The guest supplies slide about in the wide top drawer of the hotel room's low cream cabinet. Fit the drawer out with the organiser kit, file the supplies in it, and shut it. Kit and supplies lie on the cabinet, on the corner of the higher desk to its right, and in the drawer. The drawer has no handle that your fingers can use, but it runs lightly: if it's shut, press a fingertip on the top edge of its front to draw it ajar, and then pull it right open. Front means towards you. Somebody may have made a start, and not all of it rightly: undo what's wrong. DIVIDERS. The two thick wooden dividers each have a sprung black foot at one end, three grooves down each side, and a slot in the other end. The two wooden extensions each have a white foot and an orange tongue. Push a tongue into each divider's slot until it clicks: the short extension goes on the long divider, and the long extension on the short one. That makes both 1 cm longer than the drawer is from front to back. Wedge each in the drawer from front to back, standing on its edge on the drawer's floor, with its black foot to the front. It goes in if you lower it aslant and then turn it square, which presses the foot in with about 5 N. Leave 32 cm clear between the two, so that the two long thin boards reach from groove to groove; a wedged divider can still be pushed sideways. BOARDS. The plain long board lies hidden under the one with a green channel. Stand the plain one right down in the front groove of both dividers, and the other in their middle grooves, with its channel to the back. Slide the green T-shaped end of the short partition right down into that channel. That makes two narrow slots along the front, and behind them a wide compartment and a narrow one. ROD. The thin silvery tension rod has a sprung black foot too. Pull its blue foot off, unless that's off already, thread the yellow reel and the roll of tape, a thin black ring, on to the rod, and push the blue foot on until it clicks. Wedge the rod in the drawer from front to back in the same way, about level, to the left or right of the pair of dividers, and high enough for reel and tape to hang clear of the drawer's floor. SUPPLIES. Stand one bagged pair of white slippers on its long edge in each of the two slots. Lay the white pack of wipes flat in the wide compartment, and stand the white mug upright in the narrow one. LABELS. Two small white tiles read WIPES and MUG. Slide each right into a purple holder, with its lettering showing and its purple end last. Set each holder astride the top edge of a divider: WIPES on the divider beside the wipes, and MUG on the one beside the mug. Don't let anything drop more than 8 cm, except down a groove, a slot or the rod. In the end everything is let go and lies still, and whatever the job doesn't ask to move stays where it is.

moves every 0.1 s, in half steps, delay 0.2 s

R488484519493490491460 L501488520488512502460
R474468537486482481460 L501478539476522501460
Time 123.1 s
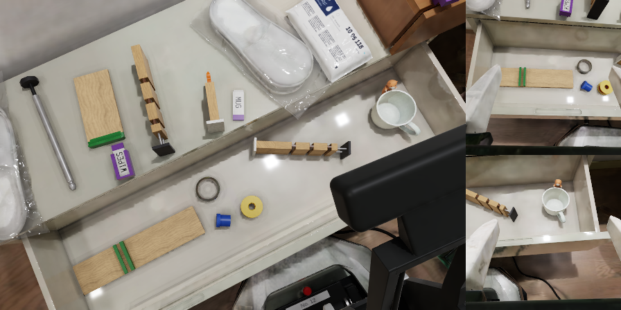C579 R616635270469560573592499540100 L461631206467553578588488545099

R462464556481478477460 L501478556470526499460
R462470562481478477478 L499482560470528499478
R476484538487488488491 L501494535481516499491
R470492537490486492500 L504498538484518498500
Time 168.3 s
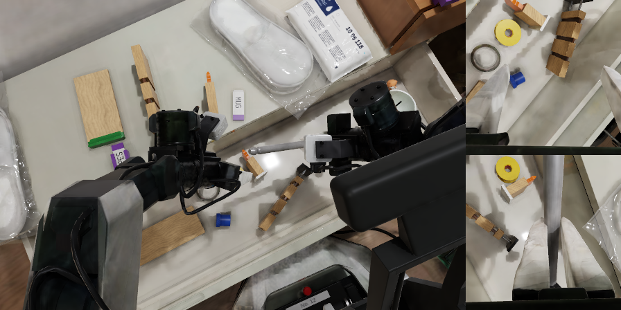C579 R536673288441579519494472596013 L499680276546587518586460469084

R494482510505500504490 L487562469499502513500
R494482510505500504490 L484562472500502511500
R494482510504502506490 L478568480509502515500
R493482512506502507490 L473582472508502518500
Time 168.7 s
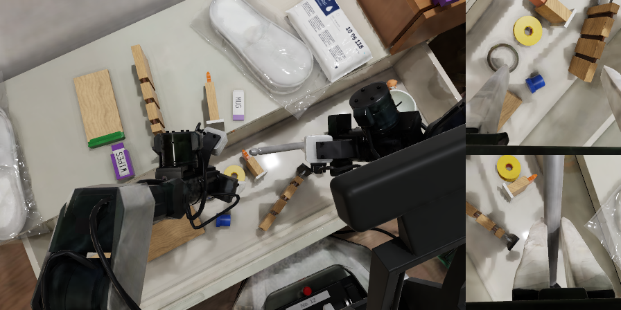C579 R536673287442579518493473596014 L496691274538589524589471466084

R493482512507500505490 L484564465497502512500
R494484508505500504490 L483560473500500511500
R494484508 L478566485507502514500
R494484510505500504490 L477578478505502515500
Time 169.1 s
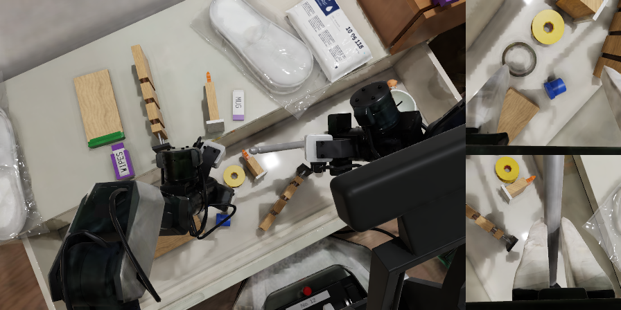C579 R536673287441579519494472596014 L492702273530590532591483463084

R494484510505500504490 L484566470498502510500
R494484510505500504490 L486554477499500508500
R494484510505500504490 L486546486501500507500
R494484510504502506490 L487544484500500506500
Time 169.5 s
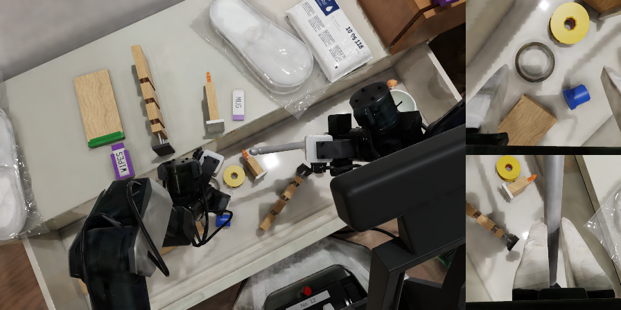C579 R536673287442579519494473596014 L488713272523590537592492462084

R493482512504502506490 L490542483498500506500
R494484510507500505490 L491534485498500506500
R494484508505500504490 L492528488
R494484510505500504490 L494524489498502504500
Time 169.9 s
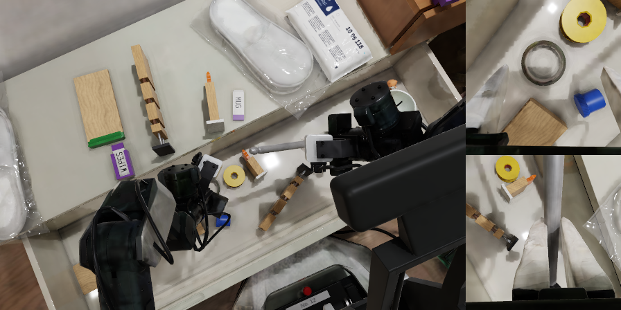C579 R536673288441579519494472596014 L487718271520590539592495462084

R494484508505500504490 L493524491
R494484508505500504490 L494526489498500504500
R494484510505500504490 L492524488
R494484510505500504490 L495520487
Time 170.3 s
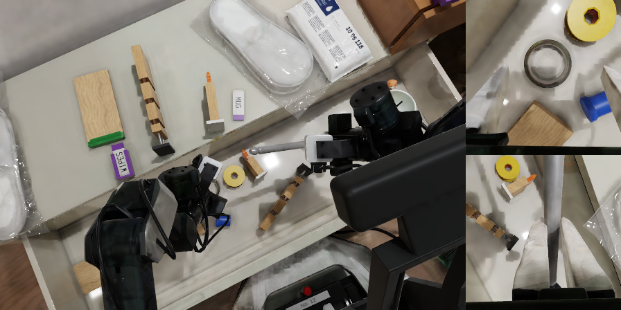C579 R536673288441579519494473596014 L486722272519589540592498461084

R494484510504500506490 L496514490
R492482510504502506490 L497510490
R494484510505502504490 L497508490
R494484510507500505490 L498508488
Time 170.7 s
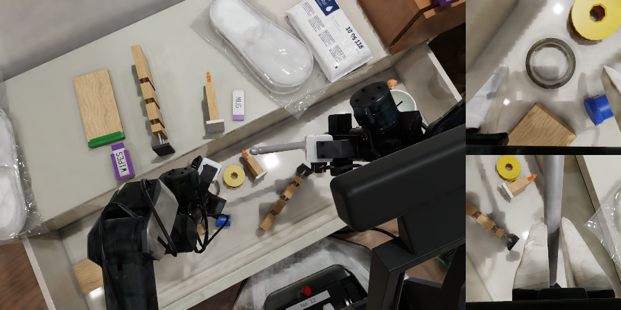C579 R536673288441579519494473596014 L485723271518590541592499461084

R494482510505500504490 L498508488
R492484510505500504490 L498508488
R494484508505500504490 L498508488
R492482510506500507490 L498508488
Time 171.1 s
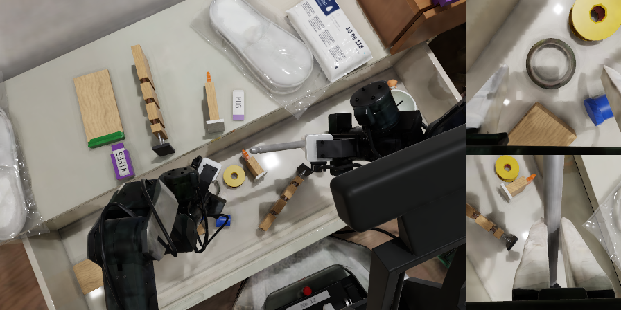C579 R536673288442579519494473596014 L485723271518590541592499461084

R492482510506500507490 L499508491
R494484510505500504490 L500506494
R494486508 L500504496
R494484508505500504490
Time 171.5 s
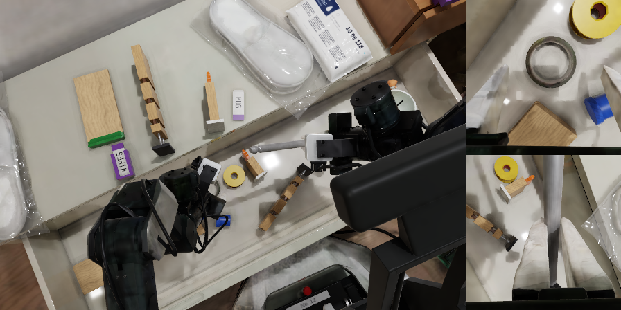C579 R536673288441579519494472596014 L485724271518590540592499461084

R492484510504502506490
R492484510504502506490
R494484510505500504490
R494484508505500504490
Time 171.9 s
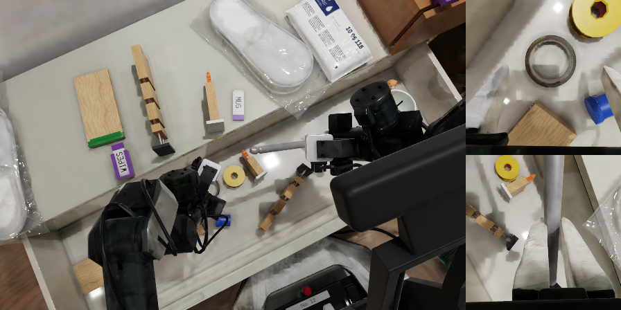C579 R536673288441579519494472596014 L485724271518590540592499461084

R494484508505500504490
R494484510505500504490
R494484510505500504490
R494484510505500504490
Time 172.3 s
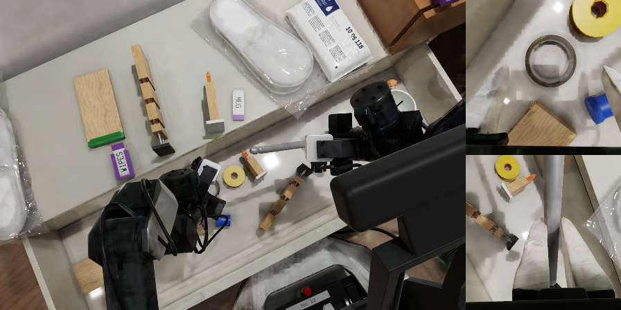C579 R536673288442579519494473596014 L485724270518590540592499461084

R492482510507500505490
R492482510506500507490
R492482510504500506490
R494484510505500504490
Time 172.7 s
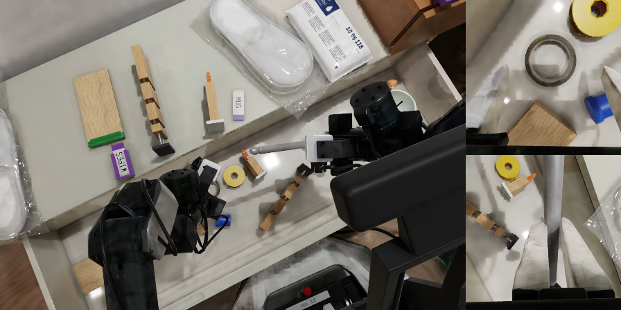C579 R536673288442579519494472596014 L485724270518590540592499461084

R494484508505500504490
R492484510505500504490
R492484510505500504490
R492484510504500506490 L499522502
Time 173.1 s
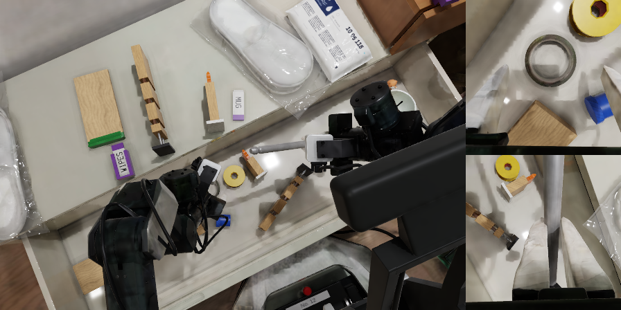C579 R536673288442579519494473596014 L485724270518590540592499461084

R492484510504500506490 L497540501
R494484510505500504490 L498548499
R493484508505500504490 L500528500
R492482510506500507490 L502518505
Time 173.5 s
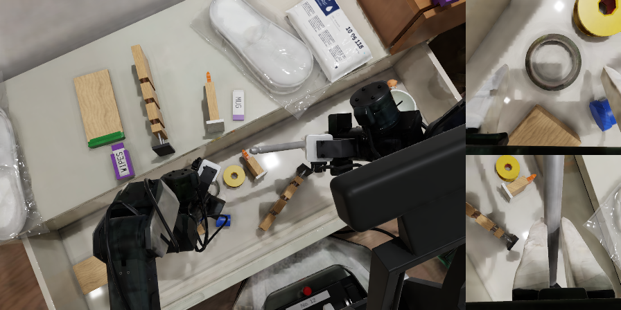C579 R536673288442579519494473596014 L484729271517590539592499461084

R492482510506500507490 L503518508
R494484510505502504490 L503520508
R494486508 L504520502
R494486508 L504516502
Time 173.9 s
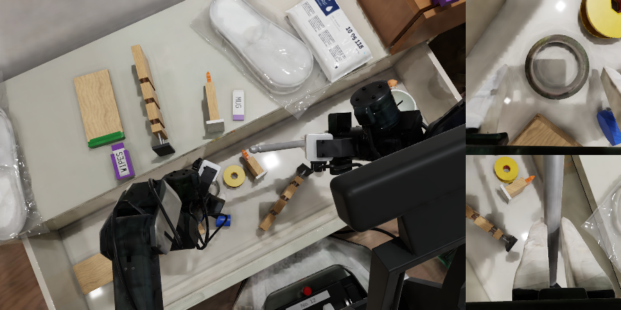C579 R536673288441578519494472596014 L484733271517590540592500462084

R493484508505500504490 L503514503
R493484508505500504490 L504514502
R493484508505500504490 L504514502
R493484508504498506490 L504508502
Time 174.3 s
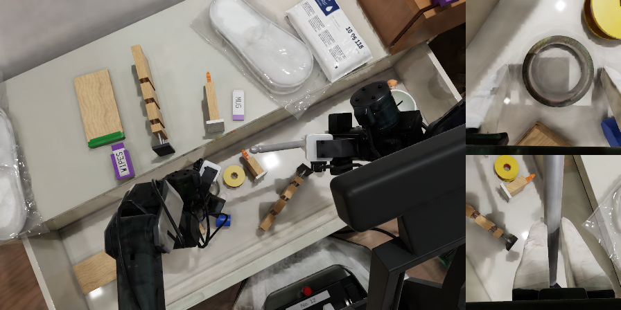C579 R536673288442579519494472596014 L484737272517590540592500462084

R493484508504498506490 L504502502
R494484508505500504490 L504500502500500500460
R494484508505500504490 L504500502500500500460
R494484508505500504490 L504498502501502498460
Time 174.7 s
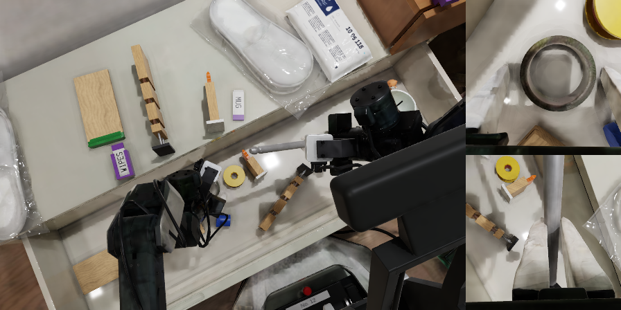C579 R536673288441579519494473596014 L484738272517590539592500462070

R494484508505500504490 L502498501501502498460
R494484508505500504490 L502498501500500500460
R494484508505500504490 L502498501501500498460
R494484508505502504490 L504498502
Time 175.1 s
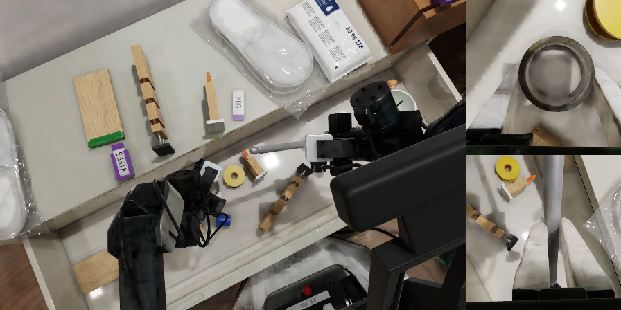C579 R536673288441579519494473596014 L485738272517590539592500461061

R494486508505502504490
R493484508505500504490
R493484508505500504490
R493484508505498504490
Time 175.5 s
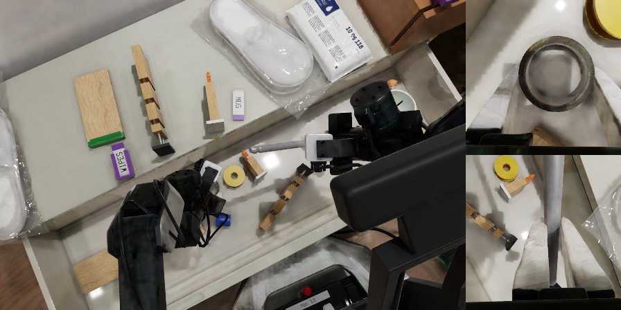C579 R536673288442579519494472596014 L484738272517590539592500461061

R493484508504498506490
R494484508504500506490
R494484508505500504490
R494484510505500504490
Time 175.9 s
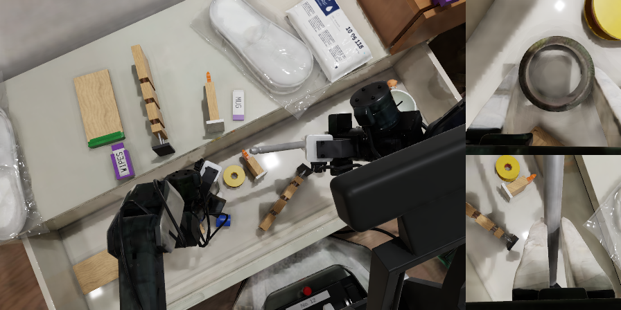C579 R536673288441579519494473596014 L485738272517590540592499461061

R494484510505500504490
R494484508505502504490
R494484510505502504490
R492484510505500504490
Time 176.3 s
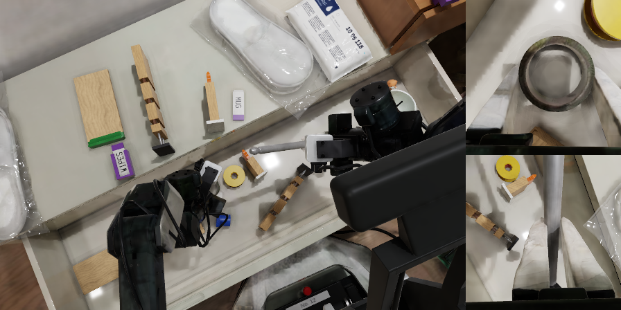C579 R536673288442579519494473596014 L485738272517590540592499461061

R493484508504500506490
R492484510504500506490
R494484510505500504490
R494484508505500504490
R493484508505500504490
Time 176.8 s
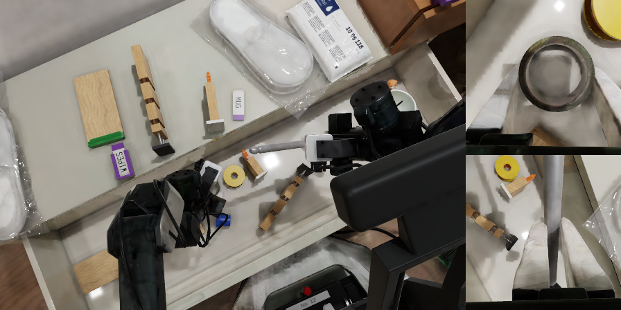C579 R536673288442579519494472596014 L485738272517590540592499461061

R492484510505500504490
R492484510506500507490
R492482510506500507490
R494484508505500504490
R495486507
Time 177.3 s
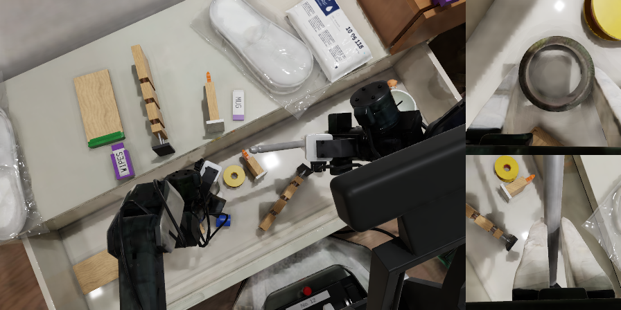C579 R536673288441579520494472596014 L485738272517590540592499461061

R494486508
R494484508505500504490
R494484508505500504490
R494484508505500504490 L504458495501498498490
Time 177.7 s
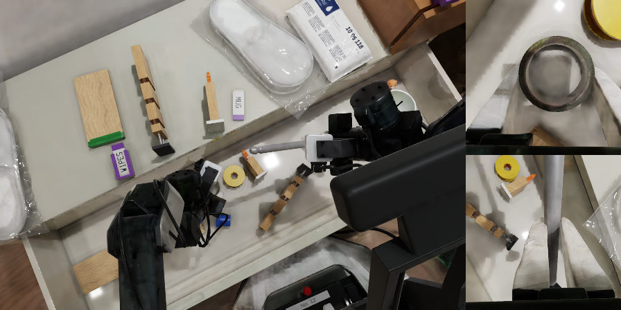C579 R536673288442579519494472596014 L485738272517590540592499461061

R494484508504500506490 L508416490500498494490
R494484508504500506490 L518384494505494483490
R492484510505500504490 L526374495508492475490
R492484510505500504490 L528380490504492474490
R494484508505500504490 L526380494503492471490
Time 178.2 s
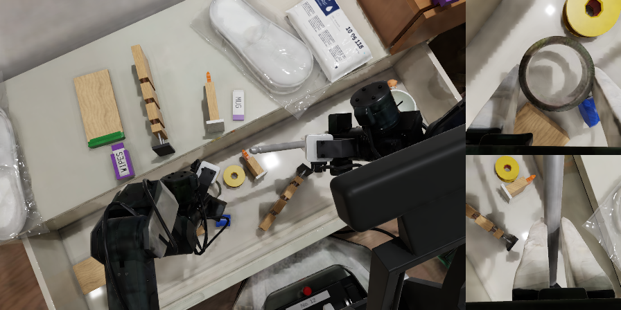C579 R536673288441579519494472596014 L487723269524588540593491464061

R494484510505500504490 L524376505506492470490
R494484510505500504490 L521376511506490470490
R494484510504500506490 L521378517505490467490
R492482510506500507490 L521378524506490466490
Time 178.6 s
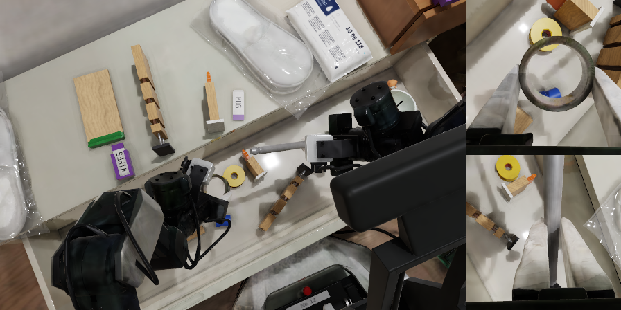C579 R536673287442579519494473596014 L493696269541579545591469471061

R492482510507500505490 L516380530506490466490
R494484510505502504490 L513382531506490464490
R494484508 L510386532508488464490
R494486508505500504490 L506388533508488464490
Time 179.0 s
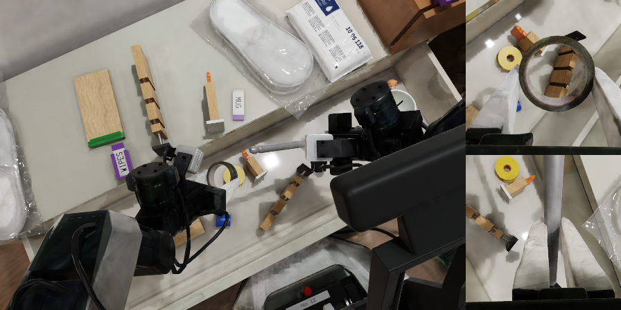C579 R536673288441579519494472596014 L497673273558564550581446477061

R493484508505500504490 L505392524506488464490
R493484508505500504490 L503396519507488466490
R494486508505500504490 L506434511506492479490
R493484506505500504490 L510472506504496491490
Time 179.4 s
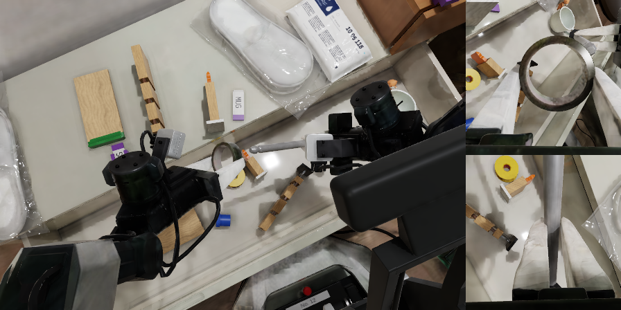C579 R536673288441579519494472596014 L499652278568546557565426482061

R493484508505500504490 L514494502500498494490
R493484508505498504490 L514496502500498494490
R493484506505498504490 L514496502500498494490
R493484508504500506490 L516494502500498494490
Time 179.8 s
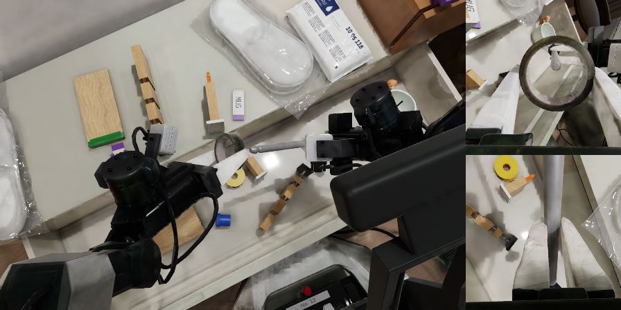C579 R536673288442579519494472596014 L501647279569540560561423481061

R492484510504500506490 L510498502
R494484510505500504490 L504500502
R494484508505500504490
R493484508505500504490
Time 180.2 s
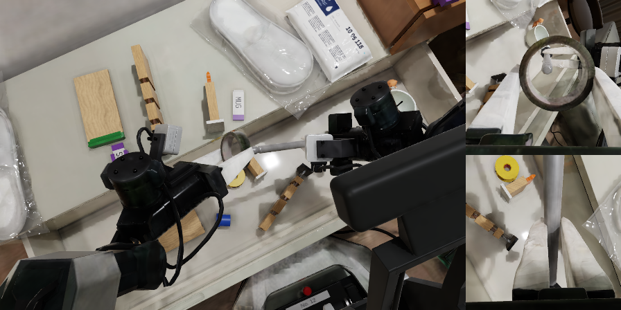C579 R536673288442579519494472596014 L503647279570538560559421481061

R492484510504500506490
R494484510504500506490
R494484510505500504490
R494484510505500504490
R492484510505500504490
